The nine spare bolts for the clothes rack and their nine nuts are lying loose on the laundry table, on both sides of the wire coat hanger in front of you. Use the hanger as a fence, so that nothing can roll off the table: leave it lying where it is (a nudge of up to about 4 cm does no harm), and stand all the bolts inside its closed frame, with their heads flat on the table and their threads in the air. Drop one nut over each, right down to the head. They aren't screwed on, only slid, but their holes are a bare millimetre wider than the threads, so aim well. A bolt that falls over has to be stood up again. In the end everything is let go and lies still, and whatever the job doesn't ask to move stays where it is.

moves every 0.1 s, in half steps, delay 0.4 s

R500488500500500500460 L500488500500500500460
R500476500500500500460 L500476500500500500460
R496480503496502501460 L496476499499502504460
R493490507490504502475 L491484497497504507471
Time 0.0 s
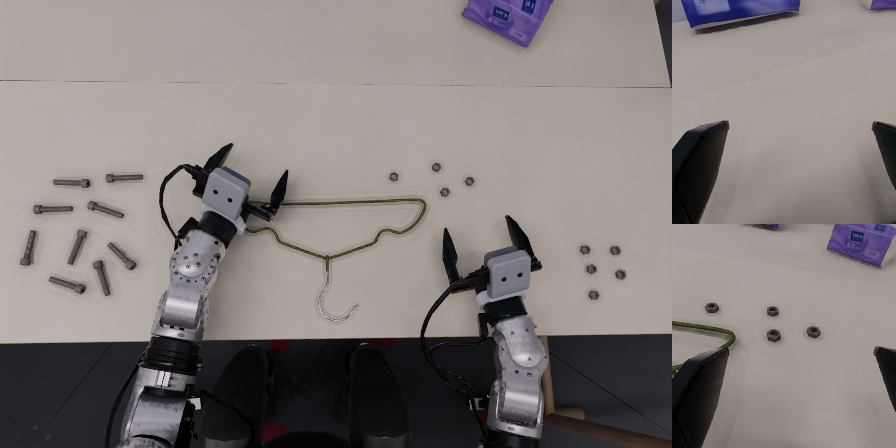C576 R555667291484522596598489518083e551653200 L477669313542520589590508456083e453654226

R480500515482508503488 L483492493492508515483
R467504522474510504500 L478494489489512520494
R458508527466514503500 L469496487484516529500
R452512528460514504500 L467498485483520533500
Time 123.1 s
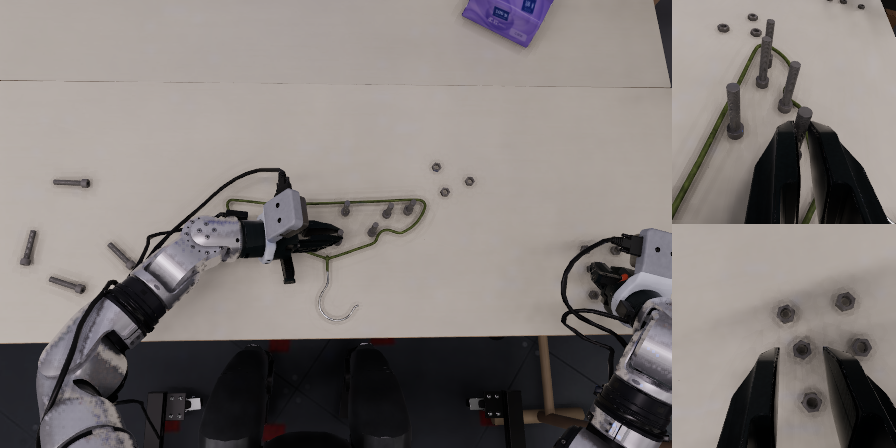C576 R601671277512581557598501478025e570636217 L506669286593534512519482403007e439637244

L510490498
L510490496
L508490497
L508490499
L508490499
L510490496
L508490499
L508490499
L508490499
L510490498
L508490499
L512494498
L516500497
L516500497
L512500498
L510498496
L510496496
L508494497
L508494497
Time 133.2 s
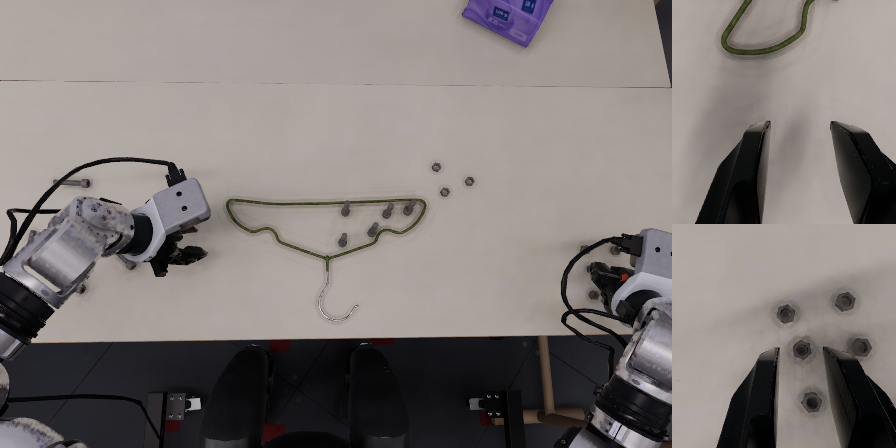C576 R601671277512581557598501478025e570636217 L457669283545589510545487412034e422613239

L414496508498492535500
L412494508496492535500
L412494508496492535500
L412494508496492535500
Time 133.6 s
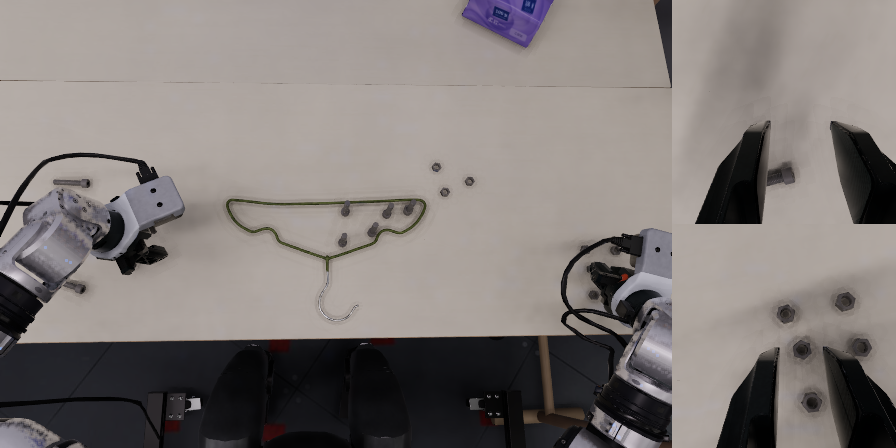C576 R601671277512581557598501478025e570636217 L444670282526596506551492414034e422610239

L414496506496492535500
L414496508496492535500
L412496508496492535500
L412494506496492535500
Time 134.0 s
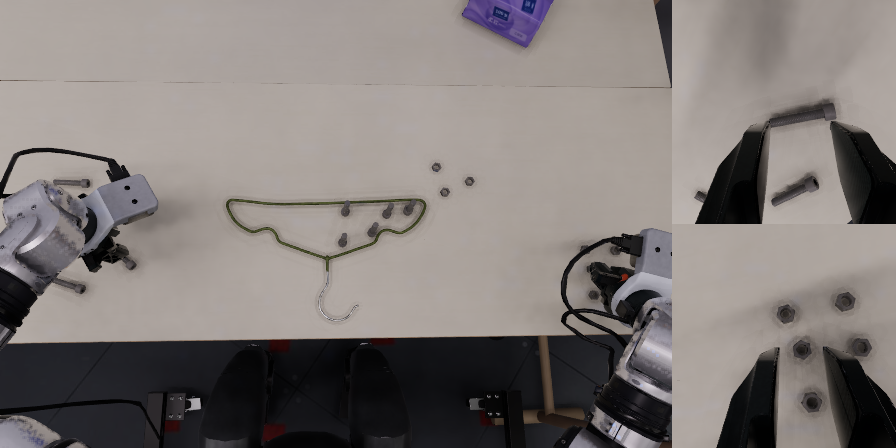C576 R601671277512581557598501478025e570636217 L430670282506600502555499417034e422609240

L438492506500496524500
L446492507500498522500
L451492508499498520500
L444492507500496522500
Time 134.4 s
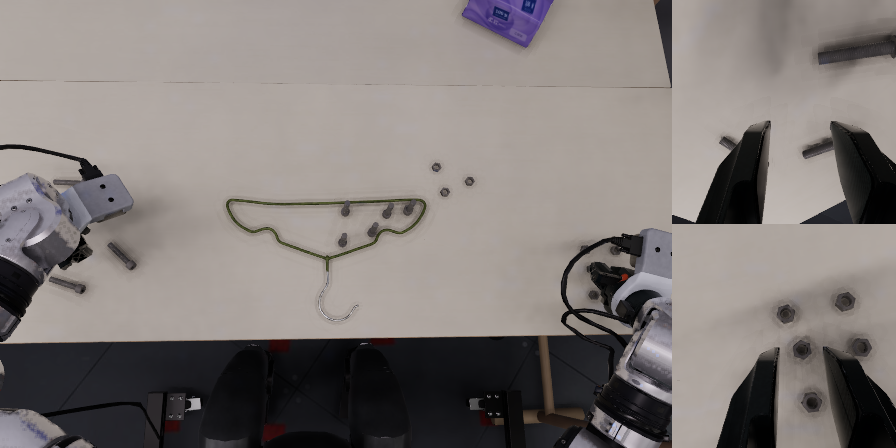C576 R601671277512581557598501478025e570636217 L416671282486599497559506419034e423610242

L459492509501498516500
L467492509500498512500
L471492509500498512500
L471490507500500512500
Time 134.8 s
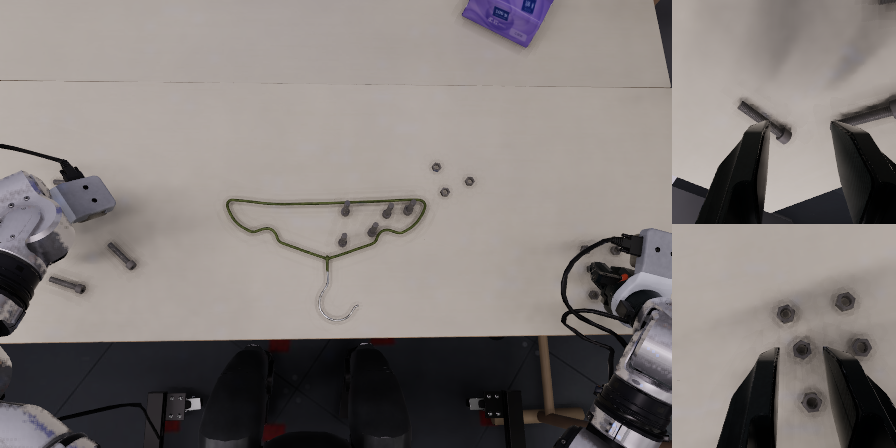C576 R601671277512581557598501478025e570636217 L407671281473596493560511420034e425611243

L473490506502500512500
L475490508502500510500
L475492508502500510500
L475494508502500510500
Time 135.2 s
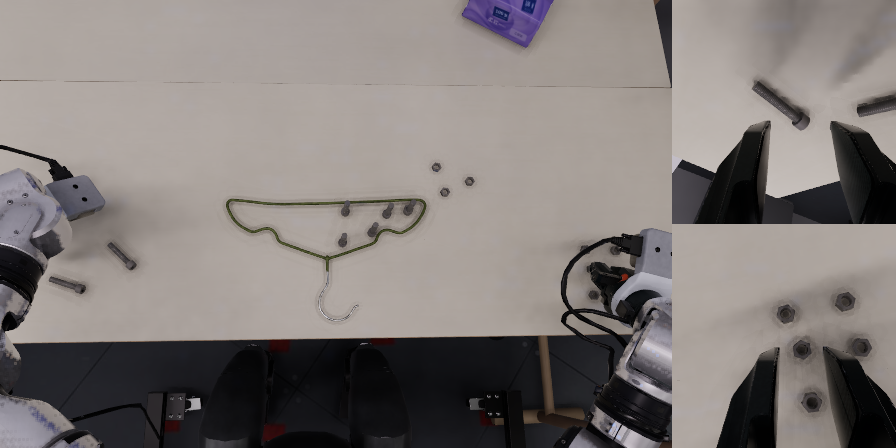C576 R601671277512581557598501478025e570636217 L403671282467594491560514421034e426612244

L479492507501500508500
L485492508
L489492506
L493492507
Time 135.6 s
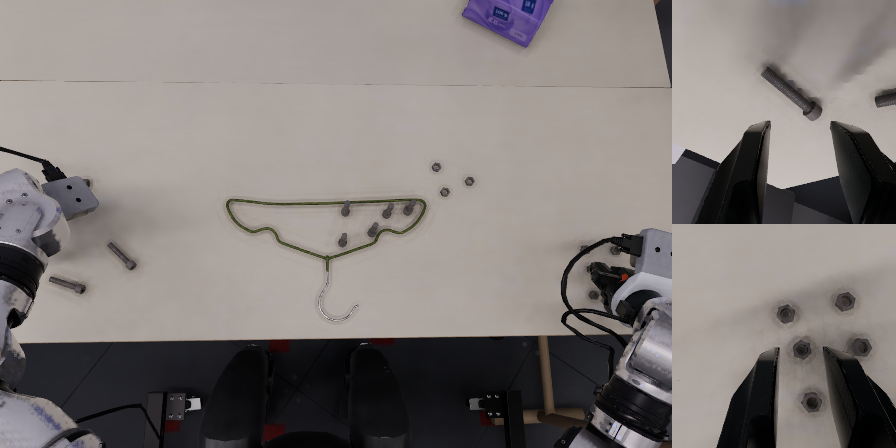C576 R601671277512581557598501478025e570636217 L399671281462592490560516422034e426613245

L493490507
L493490507
L493490507
L493490507
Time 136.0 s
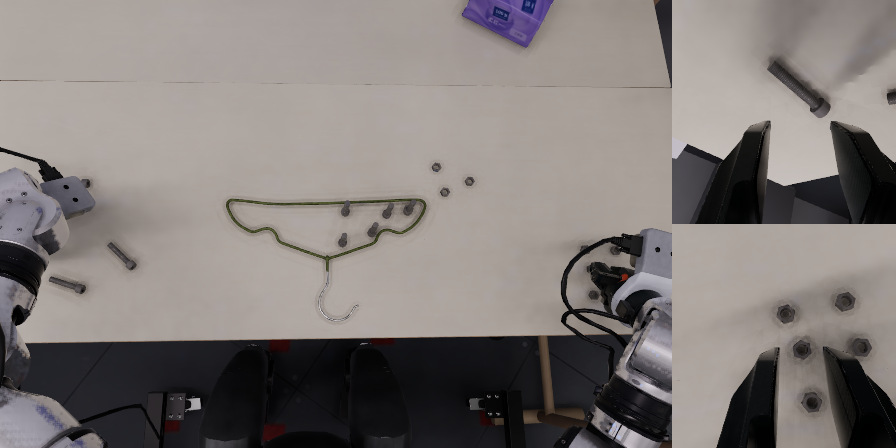C576 R601671277512581557598501478025e570636217 L398672282461591489560517422034e427614246

L493490507
L493492505
L494496503
hold
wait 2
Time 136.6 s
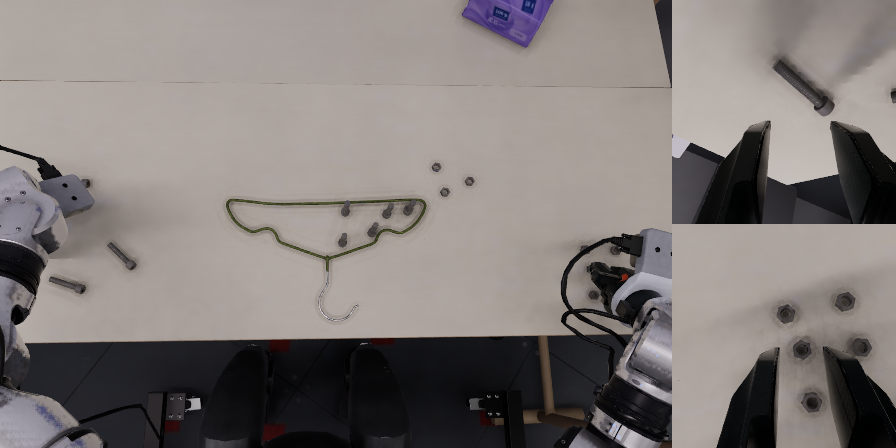C576 R601671277512581557598501478025e570636217 L398671282460591490560518422034e427613246

hold
L501508506
L502516510
L500522512
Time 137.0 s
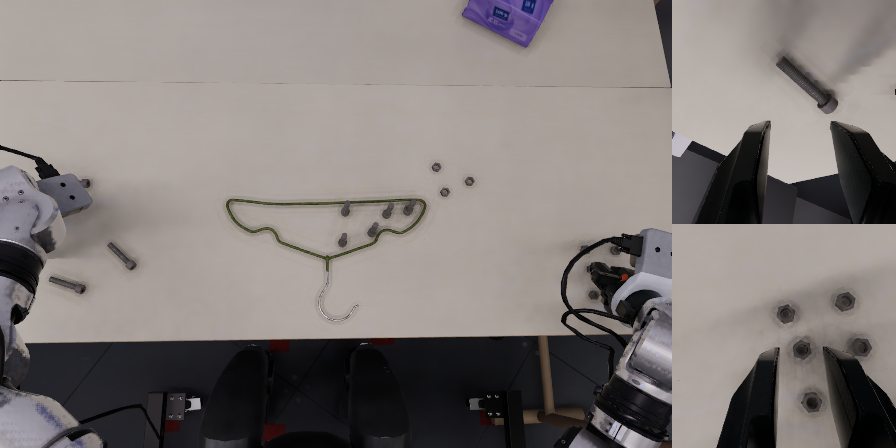C576 R601671277512581557598501478025e570636217 L397671282460591490560518422034e427614246

L496522511
L497528505
L496534501
L497532496
L498526498
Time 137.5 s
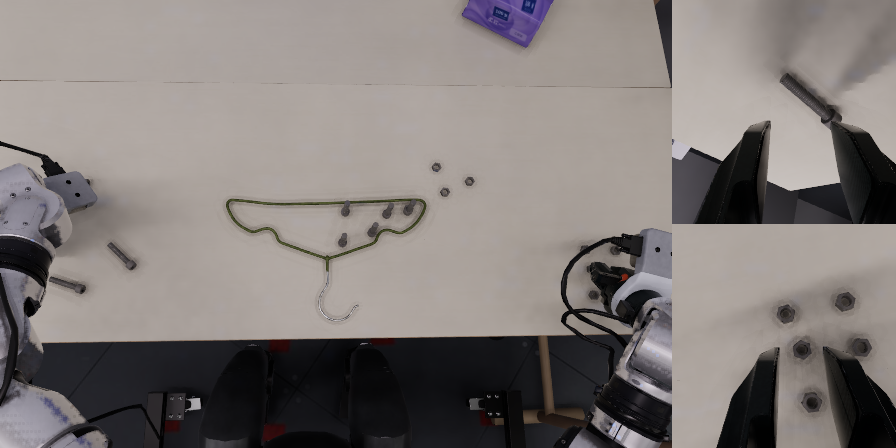C576 R601671277512581557598501478025e570636217 L398673284460591491559518421034e429616247

L497516496
L500510498
L503510495498502498495
L503510495498502498495
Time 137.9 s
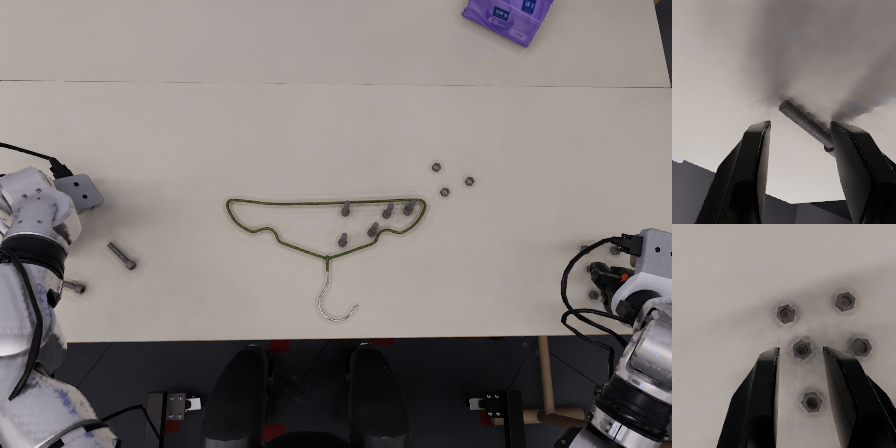C576 R601671277512581557598501478025e570636217 L397678285459591491559519421034e432619249

L505510495
L503510495
L505510495
L505510495
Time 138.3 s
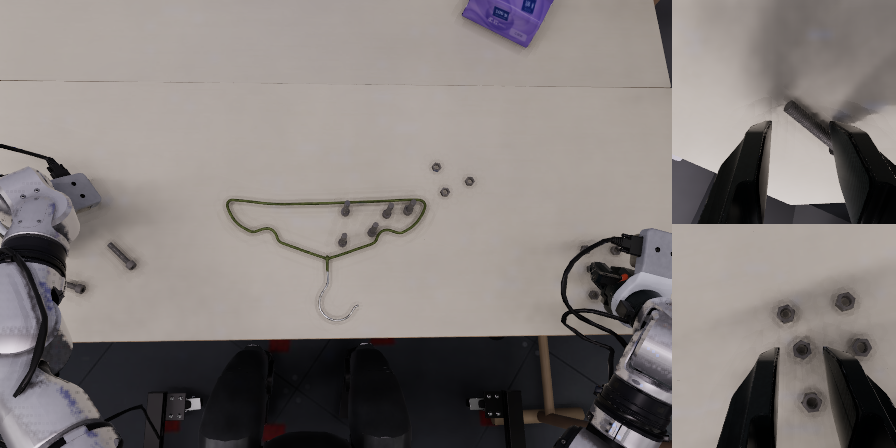C576 R601671277512581557598501478025e570636217 L397678285459591492560520422032e433620250

L503510495498500498491
L503510495498500498491
L503508495498500498495
L505508495
L505508495
L505508495
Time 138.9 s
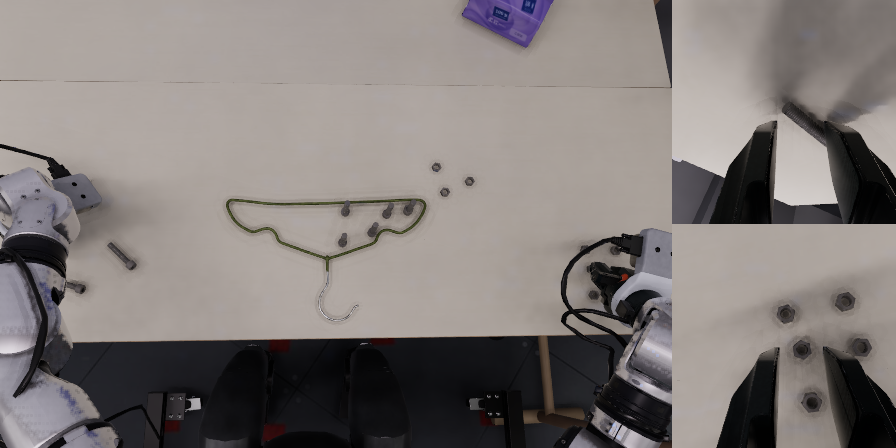C576 R601671277512581557598501478025e570636217 L397678285459591492560520422024e433620250

L503508495498502498491
L503508495498502498491
L503508495500502498495
L503506495
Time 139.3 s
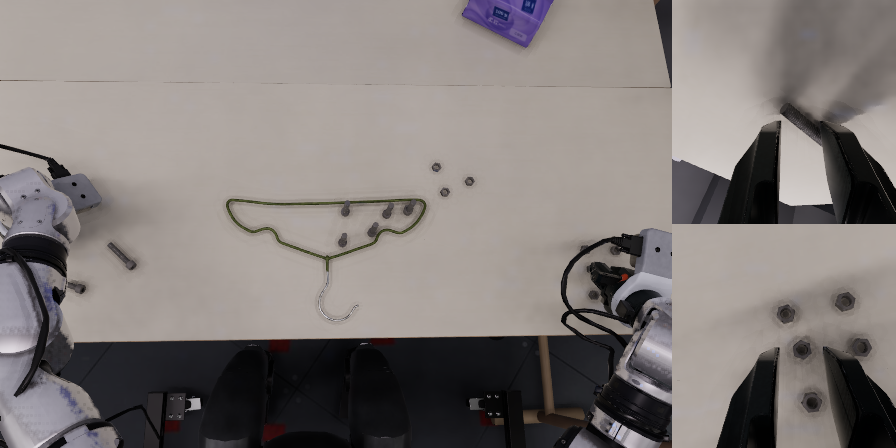C576 R601671277512581557598501478025e570636217 L397678285459591491560520422022e433620250

L505506495
L503506495
L503506495498498498486
L503506493498498498486
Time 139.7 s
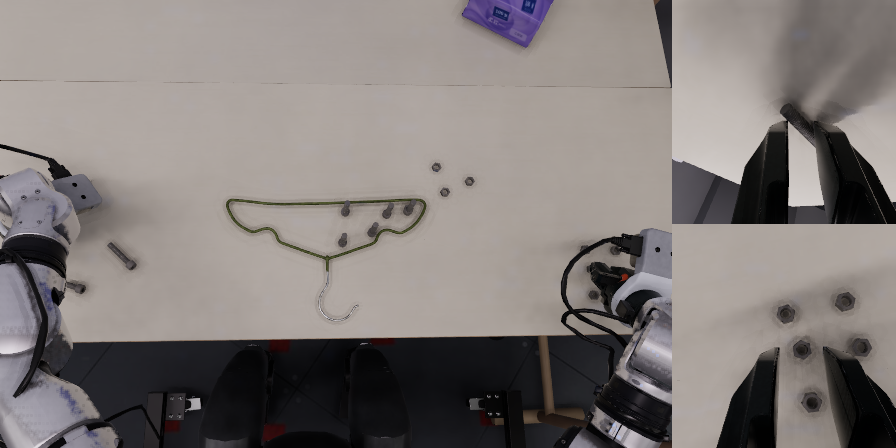C576 R601671277512581557598501478025e570636217 L397679285459591492559520422014e432620249

L503506493498500498492
L503506495498500498492
L503506495498500498492
L503482495
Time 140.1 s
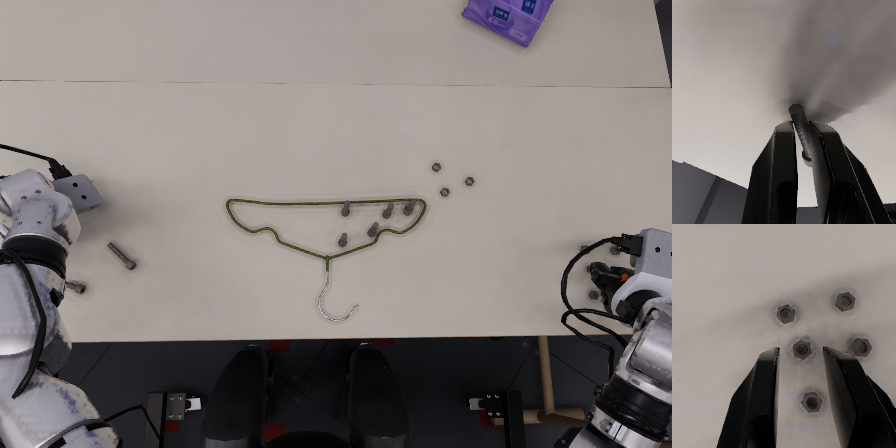C576 R601671277512581557598501478025e570636217 L397679285459591492559520422009e432620249

L503458495
L504464497
L504484499
L506502499
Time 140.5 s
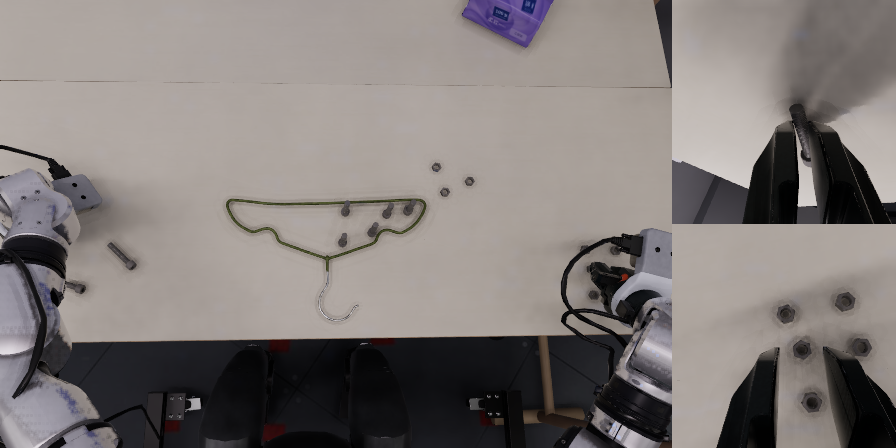C576 R601671277512581557598501478025e570636217 L397678285459591492559519422008e432620249

hold
hold
L516492501503500495493
L531486503509502491493
